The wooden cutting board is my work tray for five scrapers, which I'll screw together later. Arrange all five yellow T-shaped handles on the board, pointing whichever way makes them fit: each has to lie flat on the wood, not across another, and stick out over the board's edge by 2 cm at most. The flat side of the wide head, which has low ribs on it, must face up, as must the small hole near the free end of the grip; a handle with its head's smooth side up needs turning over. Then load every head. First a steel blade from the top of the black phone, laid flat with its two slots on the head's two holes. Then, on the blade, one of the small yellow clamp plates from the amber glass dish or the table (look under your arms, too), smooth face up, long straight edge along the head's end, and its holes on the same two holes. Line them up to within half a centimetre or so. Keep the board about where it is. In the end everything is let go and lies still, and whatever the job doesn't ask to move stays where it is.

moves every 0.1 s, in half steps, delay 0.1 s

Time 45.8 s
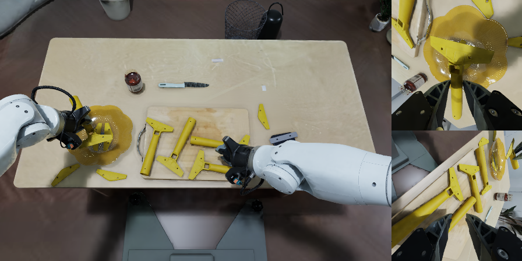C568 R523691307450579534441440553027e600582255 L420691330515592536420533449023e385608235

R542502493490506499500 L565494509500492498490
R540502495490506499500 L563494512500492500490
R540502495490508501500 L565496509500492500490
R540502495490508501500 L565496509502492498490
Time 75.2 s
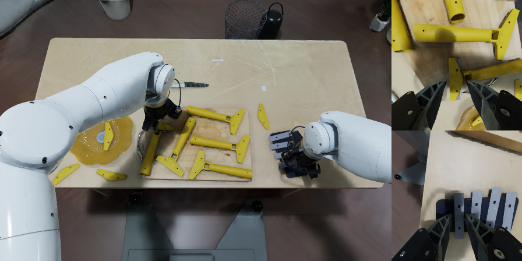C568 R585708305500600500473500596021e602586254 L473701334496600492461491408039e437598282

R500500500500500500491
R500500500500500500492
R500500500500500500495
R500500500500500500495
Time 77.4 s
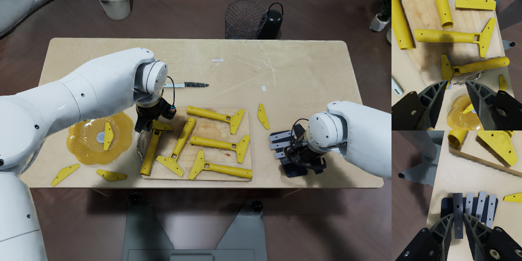C568 R581696305500600500467500595017e603579251 L469691329497600492463492408035e428590278

R453484511502476504500 L465508456502496500500
R453486511502476504500 L465510454502496500500
R455488511502476502500 L465512456502496500500
R453490511502474502500 L465512454502496500500
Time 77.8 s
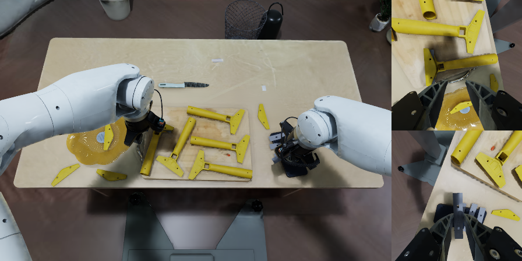C568 R573693307498600501452498588017e600577253 L462693320497600494466494406035e418588274

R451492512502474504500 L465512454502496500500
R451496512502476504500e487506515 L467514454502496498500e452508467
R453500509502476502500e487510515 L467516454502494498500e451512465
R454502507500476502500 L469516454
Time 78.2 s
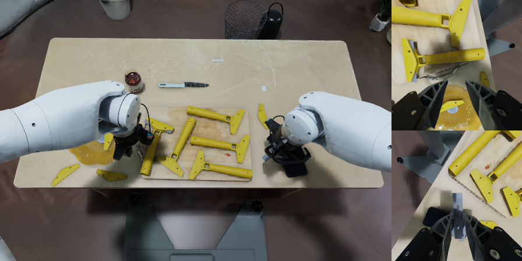C568 R564691310497600502438496578017e597577256 L454695312498600496470496405035e408588267

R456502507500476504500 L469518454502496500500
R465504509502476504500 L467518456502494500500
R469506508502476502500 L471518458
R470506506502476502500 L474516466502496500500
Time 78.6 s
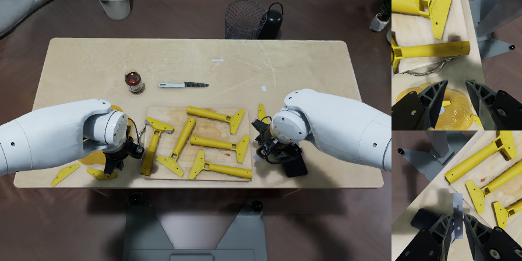C568 R557691311495600502426495568017e594577259 L449698304499600497473497404035e401590261

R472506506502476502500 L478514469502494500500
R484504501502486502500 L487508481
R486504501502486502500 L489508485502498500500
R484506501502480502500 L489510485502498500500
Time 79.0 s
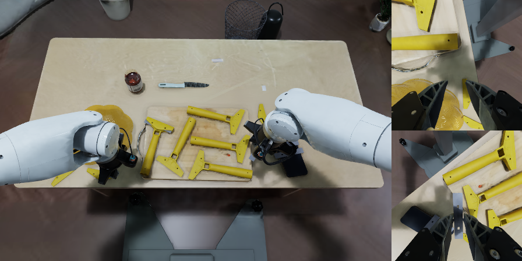C568 R553692313494600503417494555017e591578261 L444701298499600498476498403035e397591256

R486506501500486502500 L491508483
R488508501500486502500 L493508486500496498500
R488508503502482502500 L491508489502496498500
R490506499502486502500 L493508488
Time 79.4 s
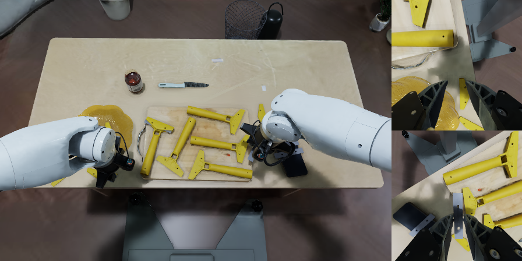C568 R551693313493600503411492545017e590578262 L443702296500600499479499402035e395592254

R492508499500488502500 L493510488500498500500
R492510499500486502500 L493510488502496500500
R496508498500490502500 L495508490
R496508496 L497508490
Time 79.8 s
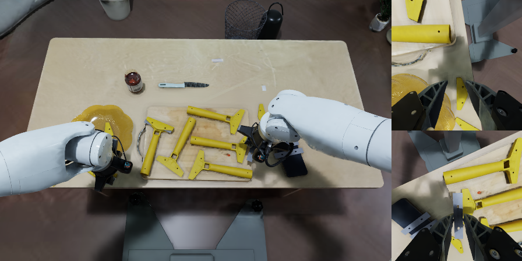C568 R549694314492600504407491536017e590579263 L441703295500600501481501402034e393592252

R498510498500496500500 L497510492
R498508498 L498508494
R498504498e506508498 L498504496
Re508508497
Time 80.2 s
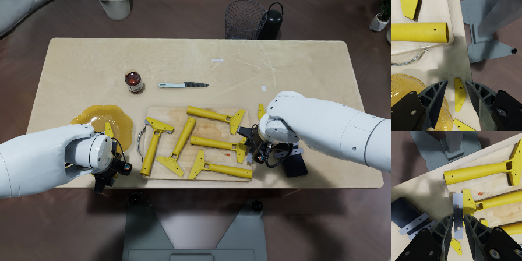C568 R549695314492600504406491534017e590579263 L441704294500600501481501402034e393593252

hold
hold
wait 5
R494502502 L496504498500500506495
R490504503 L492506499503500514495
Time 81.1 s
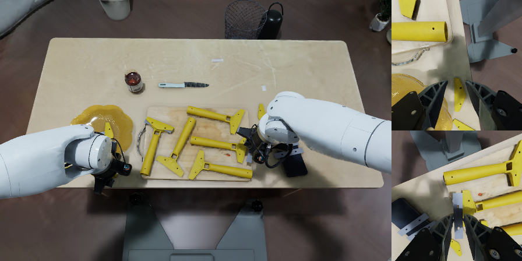C568 R549696313492600504406491534017e590580263 L440705294500600501481501402034e393593252

R486504503 L492508497503500516494
R486506505 L494508496501500514500
R486506505 L494510496501502514500
R488506503 L494510498503502512500
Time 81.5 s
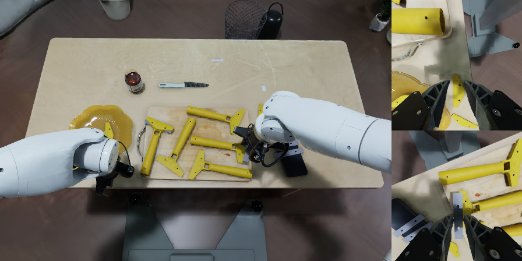C568 R546697314492600504406491534017e589581264 L438706293489599503482501402027e395593255

R488506503 L496510498501500508500
R486508505 L498510498500500506500
R486506505 L498510500
R488508503 L498510500
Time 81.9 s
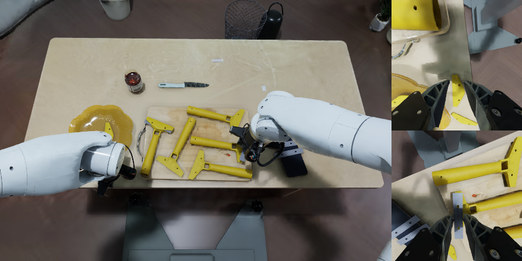C568 R544698315492600504406491534017e587582266 L437708293484599504481501402027e397594257

R490510503 L498508500
R488510503 L500506502
R490510503 L502504502
R494512502 L502504502
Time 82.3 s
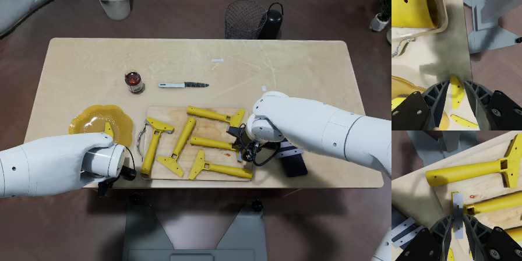C568 R542700315492600504406491534017e585583267 L437710293484599504481501402027e398594258

R496510500
R498508500 Le509494509
R498508502 L502502504e509492509
R500500500 L500500500
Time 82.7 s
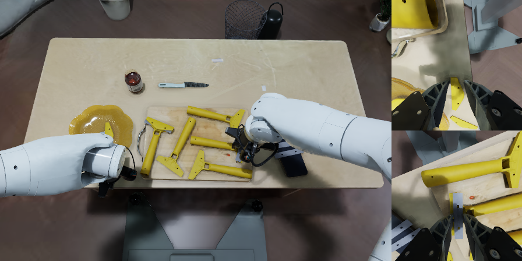C568 R542702316492600504406491534017e584585268 L437710293484599504482501402027e398594259

R500500500
hold
hold
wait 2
R500500502500500500514 L500502500500500500495
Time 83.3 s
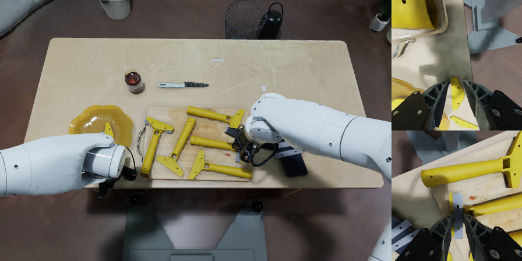C568 R541702316492600504406491534017e584585268 L437710293484599504481501402027e398594259

R500500500500500500509 L500502500500500500495
L500500500500500500491
L500500500498500500491
L500500500498500500491
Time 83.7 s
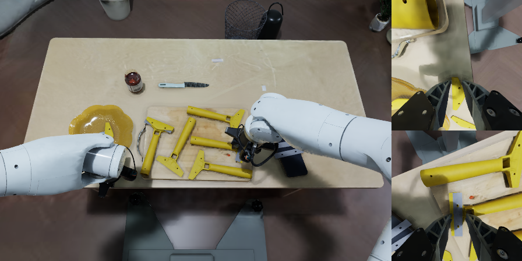C568 R541702316492600504406491534026e584585268 L437710293484599504481501402019e398594259

L500500500500500500492
L500500500500500500495
L500500500500500500495
R500490500 L500492500500500500506
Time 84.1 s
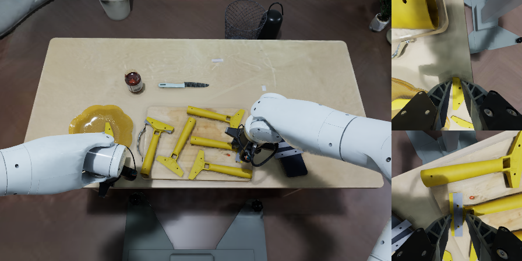C568 R541702316492600504406491534026e584585268 L437710293484599504481500402017e399593259

R500480500 L500484500
R502460502 L500460502
R500444502 L500438504
R498460504 L501456508
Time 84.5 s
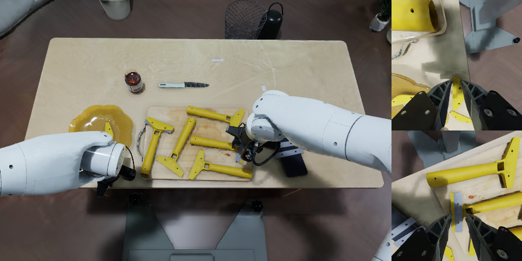C568 R542697315492600503406491534026e585582267 L437705292483599502481499402017e398591258

R498484504 L501482508
hold
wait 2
R514486499500504498500
R528476500500510498500
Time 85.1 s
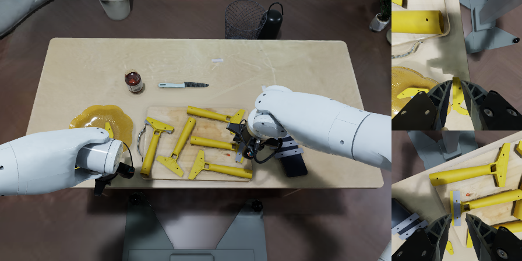C568 R542693315492600503406491534026e586580265 L437701293484599503481500402017e397589256

R544480501500518496500
R556492498498526494500
R558500496498528494500
R558502496500528494500
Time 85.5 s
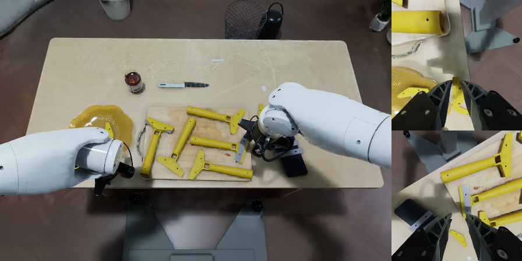C568 R551690315495600503412494547026e590578262 L437701293484599504481500402017e397589256

R558506496499530492500
R558510496499530492500
R558514498500528494500e525516486
R558516496500528494500e525518484
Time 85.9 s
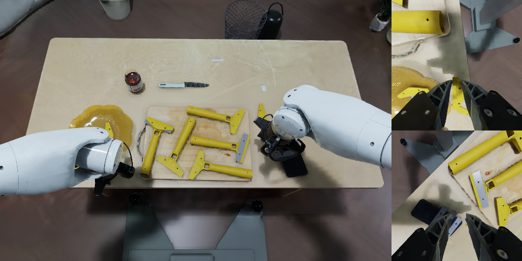C568 R561691314500600504422498563026e593578260 L437701293484599504481500402017e397589256

R550518494502530494500
R548518495502530494500
R544520495500528494500
R540520495501528492500
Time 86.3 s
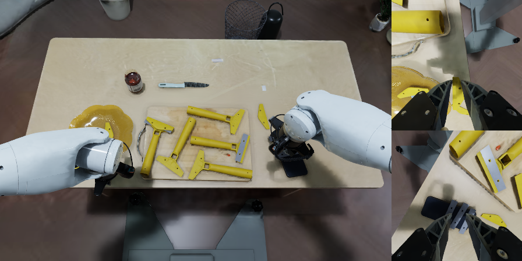C568 R572695314506600504439500579026e598581257 L437701293484599504481500402017e397589256

R522514496500516496500
R518514495500516496500
R522514496502524494500
R514510497502516496500
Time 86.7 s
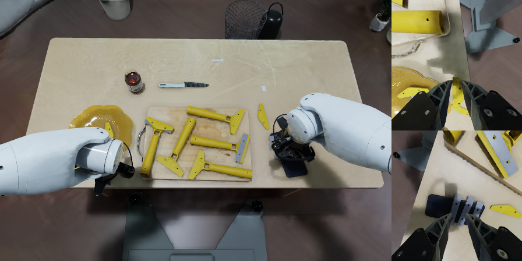C568 R578697314510599504452501588026e598583257 L437701293484599504481500402017e397589256

R512510497502516496500
R512512499502522496500
R508510499502518498500
R506510502504516498500
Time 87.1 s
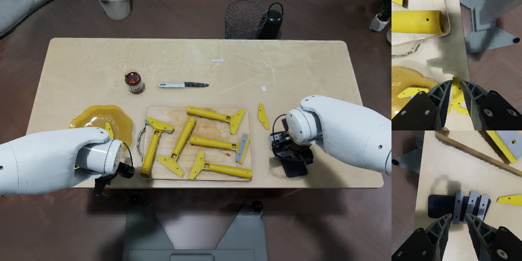C568 R580699313514599503464502593026e598584258 L437701293484599504481500402017e397589256

R506512500504520496500
R504510498502514496500
R500508502502506498500
R500510502502506500500e504516500
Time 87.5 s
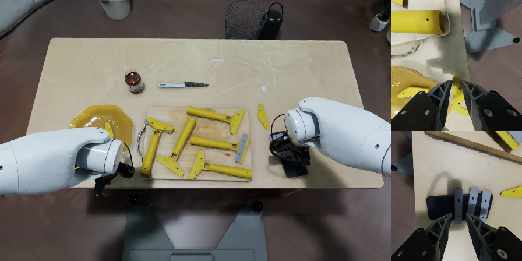C568 R582701313517599504475501597026e598586258 L437701293484599504481500402017e397589256

R500508500e504514498
R500504498
hold
hold
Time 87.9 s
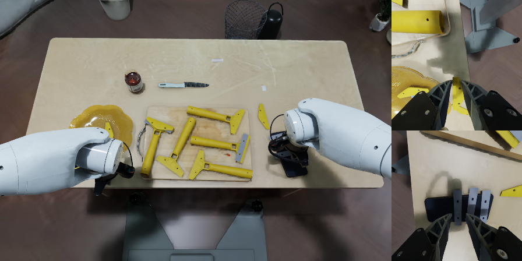C568 R581702313517599504477500597026e598587258 L437701293484599504481500402017e397589256

hold
R502506500
R502512500
R500514500
R498514500
R498514500
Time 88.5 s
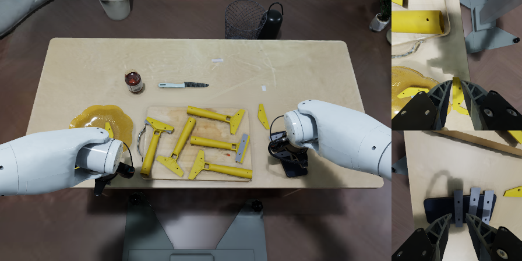C568 R582704313517599504477500597026e598589259 L437701293484599504481500402017e397589256

R500512500
R498512502
R498512502
R496508502
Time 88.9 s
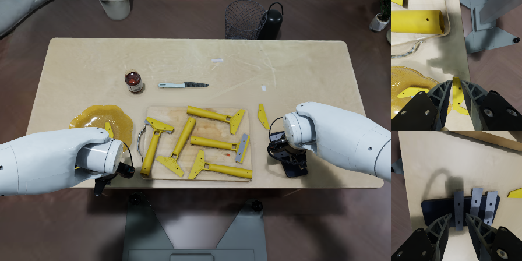C568 R582706313517598504477500597026e598590259 L437701293484599504481500402017e397589256

R498504502
R496502502
R498504500
R498504500
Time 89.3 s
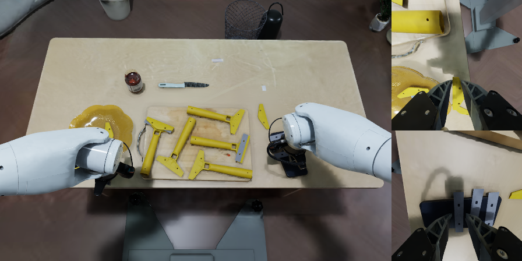C568 R582707313517598504477500597026e597591260 L437701293484599504481500402017e397589256

R498504500
R498504502
R498504502
R496504502
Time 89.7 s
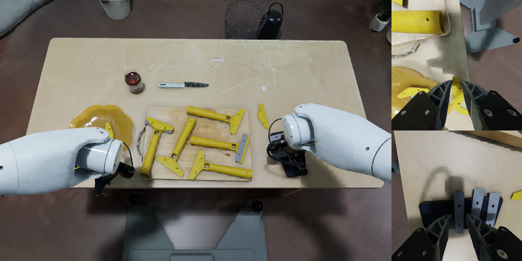C568 R582708313517598504477500597026e597591260 L437701293484599504481500402017e397589256

R496504500
R496504500
R498504500
R498504502
R500500500
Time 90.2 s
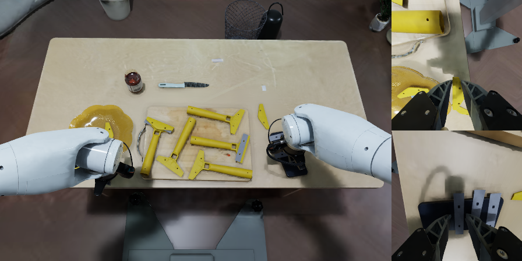C568 R582708313517598504477500597026e597591260 L437701293484599504481500402017e397589256

R500500500
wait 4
R500502500500500500495
R500502500500500500495
R500500500500500500491
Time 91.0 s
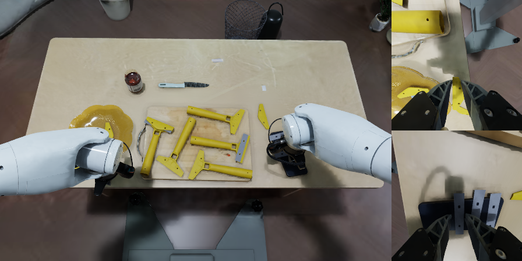C568 R582708313517599504477500597023e597591260 L437701293484599504481500402017e397589256

R500500500500500500491
R500500500500500500491
R500502500500500500492
R500500500500500500495
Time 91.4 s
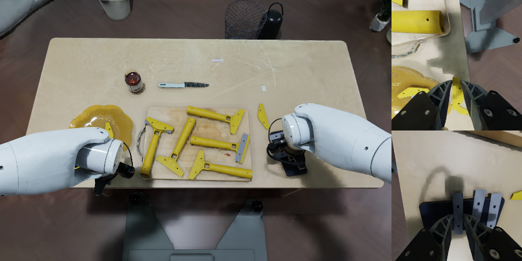C568 R582708313517598504477500597017e597591260 L437701293484599504481500402017e397589256

R500500500500500500495
R500492498500500500506
R500484498
R500458502
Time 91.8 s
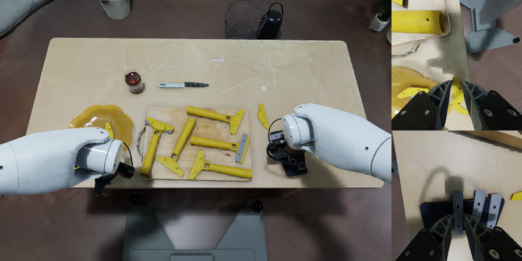C568 R582708313517599504477500597017e597591259 L437701293484599504481500402017e397589256

R502438504
R502454506
R502482504
hold
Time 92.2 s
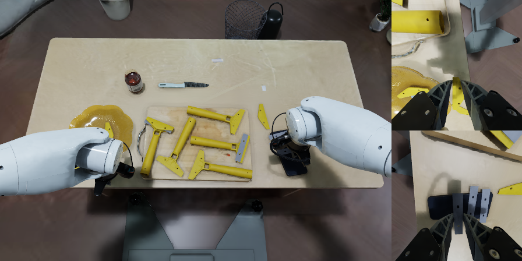C568 R582700313516599504477500597017e599586257 L437701293484599504481500402017e397589256

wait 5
R482488499500494500500
R466478498498488500500
R448476500498476502500
R442480500498468504500
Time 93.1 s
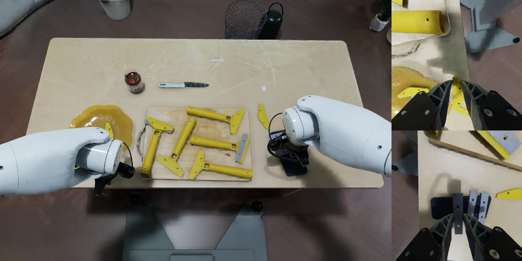C568 R580698312517598504473501596017e598585258 L437701293484599504481500402017e397589256

R438486498498464502500
R438488498498464502500
R436488499496462502500
R440488498498462502500
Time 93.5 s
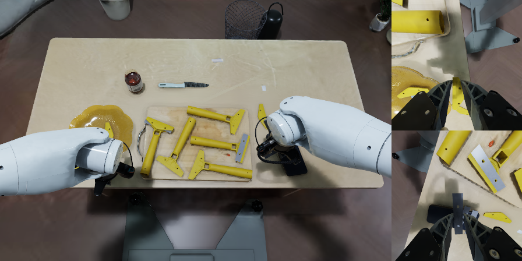C568 R566694312514599506448502585017e595582260 L437701293484599504481500402017e397589256

R438490498498464502500e485498511
R438492498498464504500e485502511
R434496497498464504500
R435496495498462502500
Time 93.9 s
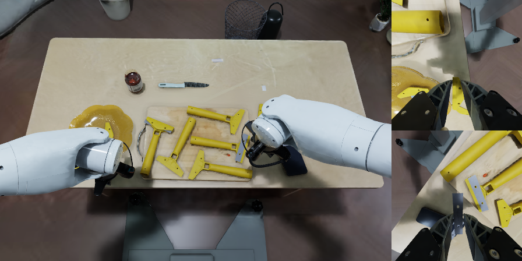C568 R555692312511599508427502569017e591580263 L437701293484599504481500402017e397589256

R436496497498462502500
R438496498500464502500
R436496499500464502500
R436496497500462502500
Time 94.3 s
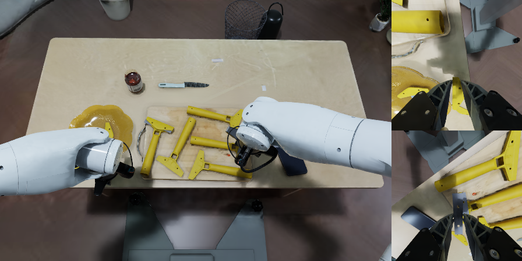C568 R543692311508599509412502547017e585579266 L437701293484599504481500402017e397589256

R436496497500462502500
R435496495500464502500e477506514
R436496497500464502500e477508514
R435500493500464502500
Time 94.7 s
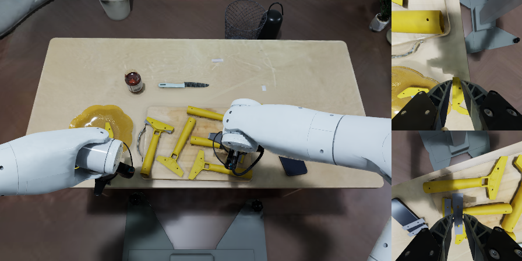C568 R531691311505599512402502522017e580579269 L437701293484599504481500402017e397589256

R435502495502464502500
R435502495500464500500
R435502495500464500500
R436502497502464502500
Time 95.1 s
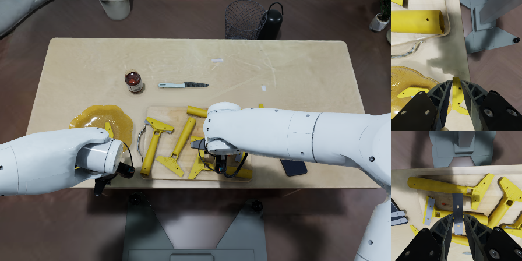C568 R520691310502599513400502499017e574579271 L437701293484599504481500402017e397589256

R437504494502464500500
R437504494502464500500
R437504494502462500500e469516510
R439506494502464500500e471518510
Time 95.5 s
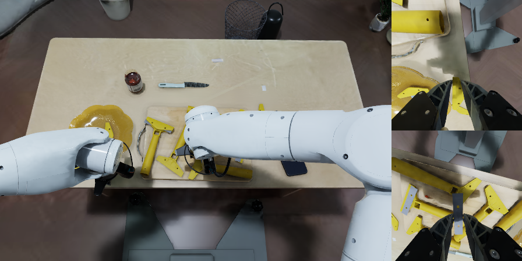C568 R506691310498599516405503469017e565580274 L437701293484599504481500402017e397589256

R443508492500464502500
R451506493502464500500
R474504496502480500500
R475504494500480500500
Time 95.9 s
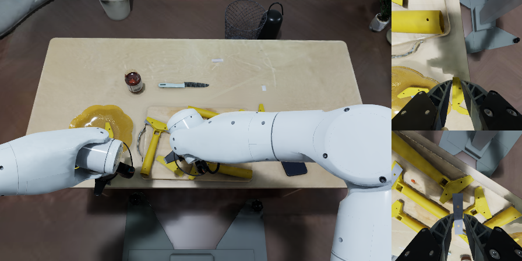C568 R497692309495598517415505447017e560582275 L437701293484599504481500402017e397589256

R474506496502472500500
R478506496502480500500
R484506495500480498500
R482506495502474498500
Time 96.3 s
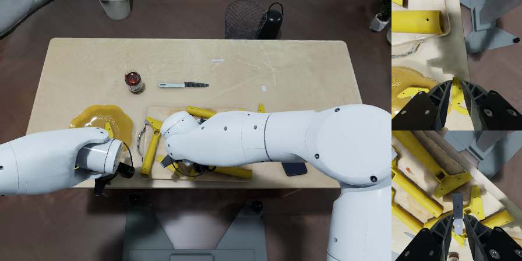C568 R493693309493598518425506435017e558583276 L437701293484599504481500402017e397589256

R486506495502480500500
R489510493500480498500
R487512493502474498500
R490508497502482500500e500510502
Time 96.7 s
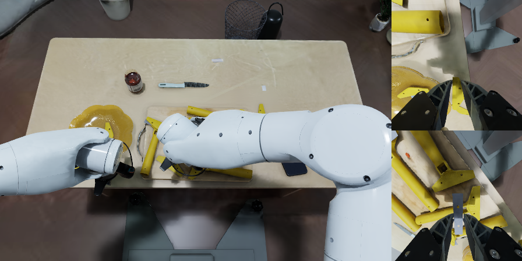C568 R489693309491598519437509423017e556583276 L437701293484599504481500402017e397589256

R496510494500490498500
R494510494500490500500
R494508494498494500500
R498506496
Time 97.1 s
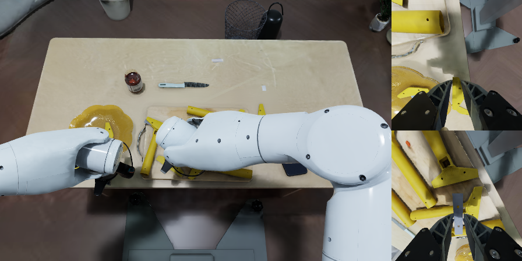C568 R488695309490598519444510418017e556584276 L437701293484599504481500402017e397589256

R498504496
R500502496
R500502496
R500502496
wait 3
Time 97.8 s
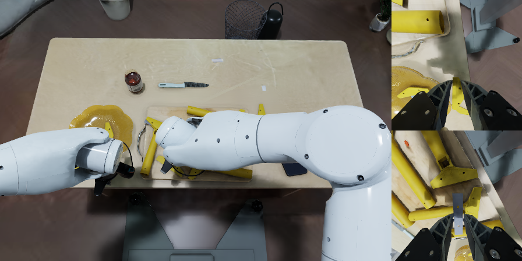C568 R488695308490598518444510418017e555585276 L437701293484599504481500402017e397589256

hold
R495504492
R491506485
R489508483
R489508483
R489510483
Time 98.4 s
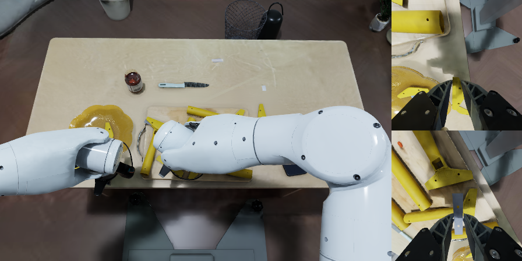C568 R487697306490598518444510418017e554586276 L437701293484599504481500402017e397589256

R487510483
R487512485
R489512485
R493514488
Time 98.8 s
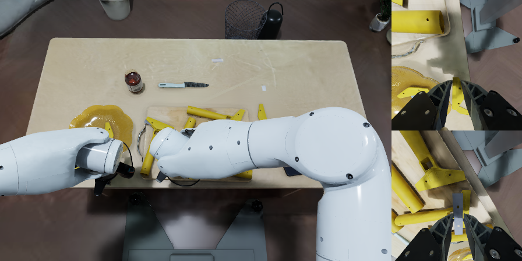C568 R485699303490598518444510418017e553587277 L437701293484599504481500402017e397589256

R496514494
R500514500
R500510502
R500506502502498500514
